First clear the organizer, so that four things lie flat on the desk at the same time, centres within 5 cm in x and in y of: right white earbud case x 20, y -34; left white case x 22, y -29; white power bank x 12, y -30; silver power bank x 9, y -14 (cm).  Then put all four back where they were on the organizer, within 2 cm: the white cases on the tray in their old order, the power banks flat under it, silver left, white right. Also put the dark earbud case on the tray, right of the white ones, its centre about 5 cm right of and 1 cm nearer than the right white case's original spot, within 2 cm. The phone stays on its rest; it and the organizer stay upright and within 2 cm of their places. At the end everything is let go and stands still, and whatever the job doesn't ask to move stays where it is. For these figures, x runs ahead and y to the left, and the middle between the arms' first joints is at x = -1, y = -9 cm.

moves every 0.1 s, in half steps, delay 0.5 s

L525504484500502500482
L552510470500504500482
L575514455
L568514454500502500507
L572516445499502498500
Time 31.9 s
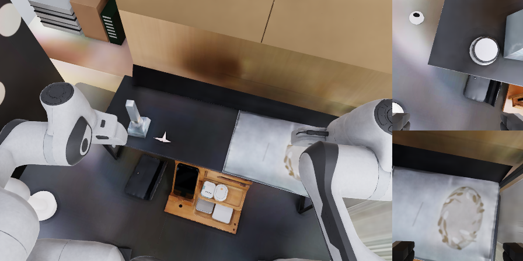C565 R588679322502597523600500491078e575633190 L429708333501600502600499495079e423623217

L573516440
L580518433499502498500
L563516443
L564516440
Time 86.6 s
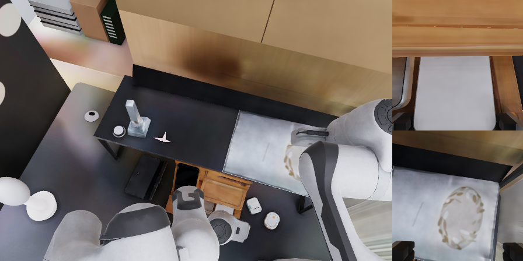C565 R588679322502597523600500491078e575633190 L529781290513596526595496468068e482639248

L505460452503510501500
L502472425503516501500
L502482409503518501500
L499486427502512499500
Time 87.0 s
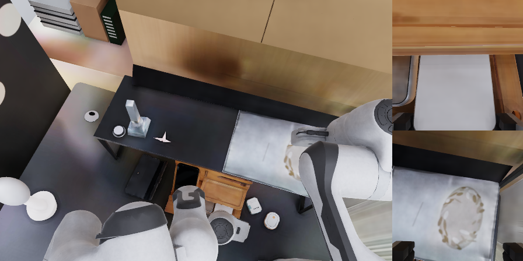C565 R588679322502597523600500491078e575633190 L528780290510596525595498469068e481637247

L500480429502514496500
L504472431502516496500
L505468433501518494500
L515468434501528494500
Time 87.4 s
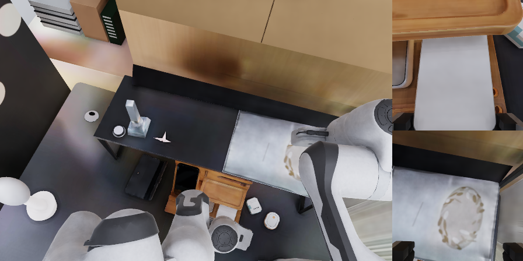C565 R588679322502597523600500491078e575633190 L530777282509596525593501463068e477635243

L522468441498538494500
L530472462498544494500
L540476477498550494500
L546490490497548492500
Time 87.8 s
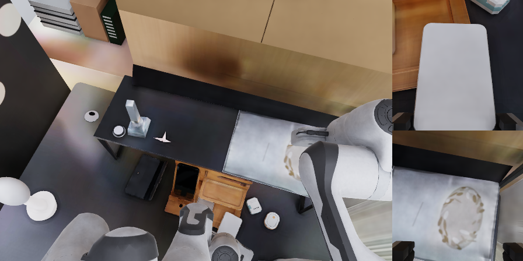C565 R588679322502597523600500491078e575633190 L530777270510596525588503453068e475634236

L548502498497542492500
L543506504497530492500
L533514507497518492500
L529520508499510491500
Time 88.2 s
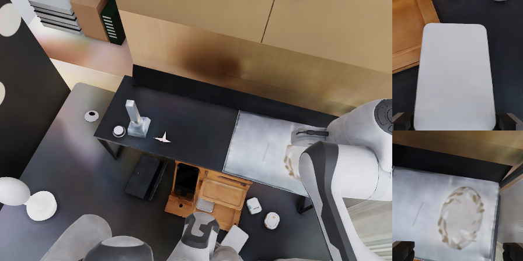C565 R588679322502597523600500491078e575633190 L532776260514596523577504437068e473633233

L523524507500506493500
L523528507502504492500
L523528507502502492500
L524528508502502492500
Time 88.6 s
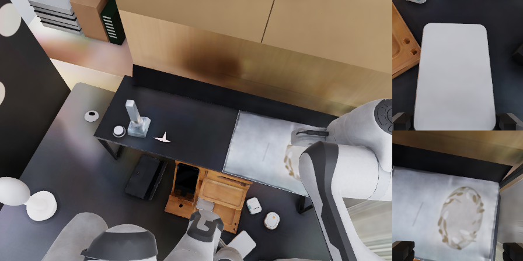C565 R588679322502597523600500491078e575633190 L535776259518597518563503422068e475634237

L524526508502500492500
L524520508502500492500
L524514508500498493500
L524508508500498493500
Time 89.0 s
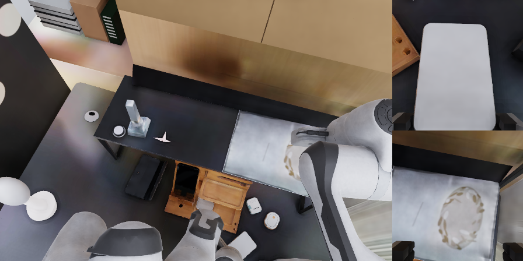C565 R588679322502597523600500491078e575633190 L536778259518597516560502420068e477635239

L524504508500498493500
L524504508502498492500
L521504508502498492500
L520504509500498493500
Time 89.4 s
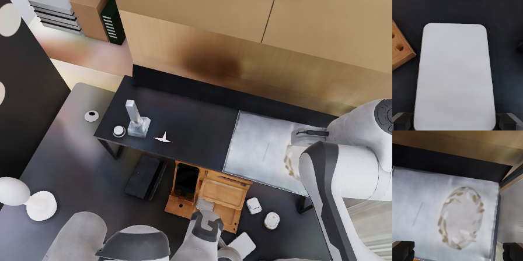C565 R588679322502597523600500491078e575633190 L536781259518597517559503420068e479637237

L513504509
L507502507
L503500505
hold
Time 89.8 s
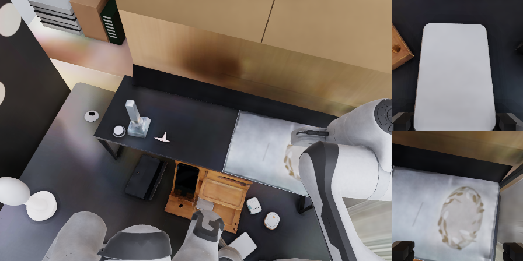C565 R588679322502597523600500491078e575633190 L537782259519597516559502420068e480638238

hold
L499498498
L498498497
L498498497
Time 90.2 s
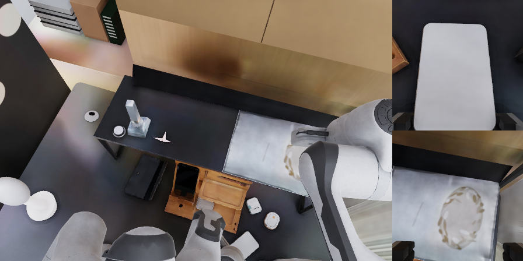C565 R588679322502597523600500491078e575633190 L539782260521596517560501420068e482640237

L498498497
L498498497
L498498497
L498498497
L498498497500500500514
L499498498500500500511
L497498499500500500509
hold
L497498502
L497498502
L497480499
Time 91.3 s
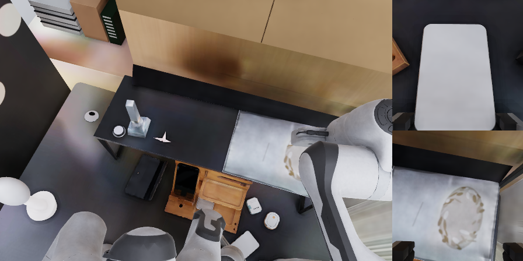C565 R588679322502597523600500491078e575633190 L539782260522596517560500420072e482640237

L497464499
L485450510503492498500
L468440520506482494500
L444448535509468492500
L424462541512460490500
L415480545513456487500
